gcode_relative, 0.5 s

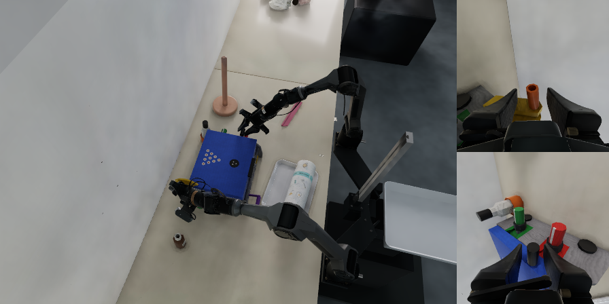R 456 -177 124, 62 30 -72, -76 0 -65, 32. L 639 178 139, 76 -31 -57, 60 0 80, 45. Camera 316 639 1234, 13 -52 -84, -97 -25 0

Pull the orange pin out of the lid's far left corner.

T1 G91 G1 X0.0 Y-0.3 Z0.1 A0.0 B0.0 C0.0 S31.7
T2 G91 G1 X-0.1 Y-0.5 Z0.4 A-0.3 B0.2 C0.5 S0.0
